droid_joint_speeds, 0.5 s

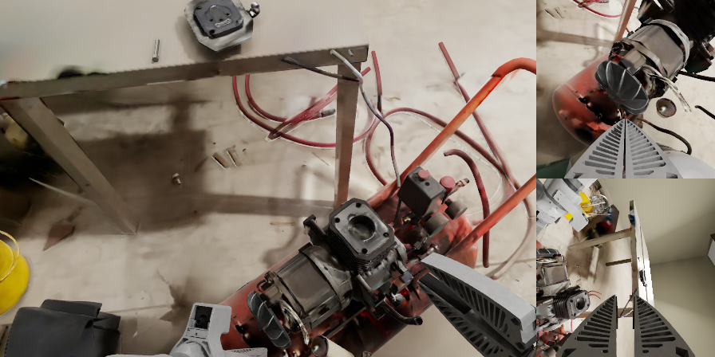R joints 41 -64 -130 -132 -3 -20 -18, 540 42 865, 63 73 -29, 33 9 94, 26. L joints 45 45 18 -89 -76 58 13, 469 259 511, 33 -30 -89, 0 -95 32, 0. Camera 363 142 1353, 47 19 -86, 21 -97 -10

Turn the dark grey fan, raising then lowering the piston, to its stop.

[0.00, 0.00, 0.00, 0.00, 0.00, 0.00, 0.00, 0.77, 0.00, 0.00, 0.00, 0.00, 0.00, 0.00, 0.00, 1.00]
